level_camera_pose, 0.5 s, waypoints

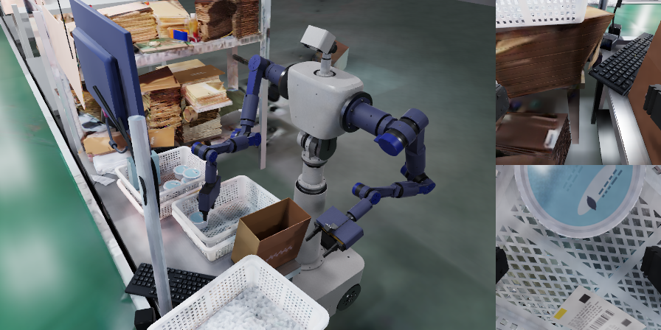R -169 1068 1198, -10 99 -4, 27 6 96, 81. L 243 961 902, -79 35 -51, -55 0 84, 82. Camera 1188, 0 56 83, 100 0 0
R458767550490599496527506596081 L561740476421535449445500584082

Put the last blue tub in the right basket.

R451779551490599496528506596082 L560740476421535449445500584082
